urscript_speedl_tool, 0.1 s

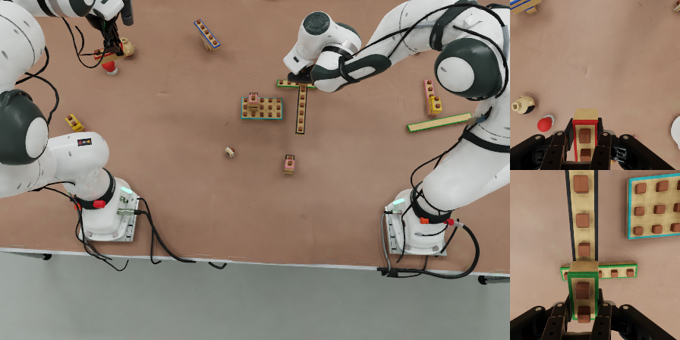R 177 1028 775, 4 96 26, -99 1 10, 32. L -432 838 728, 0 100 0, 20 0 -98, 32. Camera 1138, -1 93 36, 100 1 0

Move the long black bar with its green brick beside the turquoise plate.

speedl(in_tool([0.008, -0.008, 0.041, 0.02, 0.04, -0.03]), a=5) # right
rq_move(255) # right
speedl(in_tool([0.000, 0.000, 0.000, 0.00, 0.00, 0.00]), a=5) # left
rq_move(254) # left
